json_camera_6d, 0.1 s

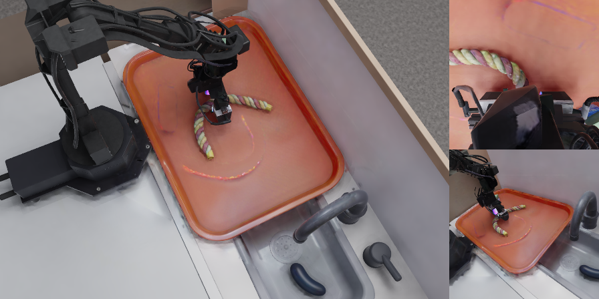R -19 -93 906, -3 40 91, -38 -85 36, 34. Camera 882, 0 -38 -92
{"arm": {"position": [-0.019, -0.093, 0.906], "rotation": [-0.924, 0.339, -0.178, -0.382, -0.850, 0.363], "gripper": 0.034}}

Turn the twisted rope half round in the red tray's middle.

{"arm": {"position": [-0.014, -0.117, 0.857], "rotation": [-0.922, 0.356, -0.152, -0.387, -0.850, 0.358], "gripper": 0.036}}
